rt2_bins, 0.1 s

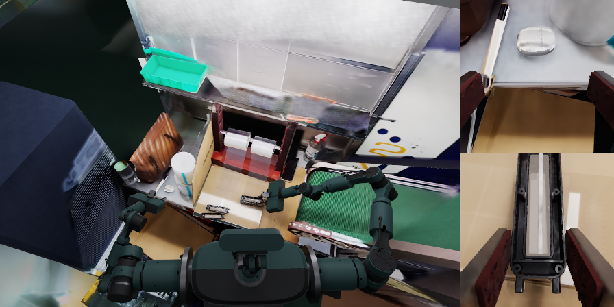R 406 -94 60, 12 63 -77, 98 -18 0, 31. L 418 434 98, 61 -21 -76, -34 -94 -1, 66. Camera -121 33 1369, 53 2 -85, -1 -100 -3

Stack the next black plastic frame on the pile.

0 128 129 126 128 128 128 254 128 128 128 128 128 128 61
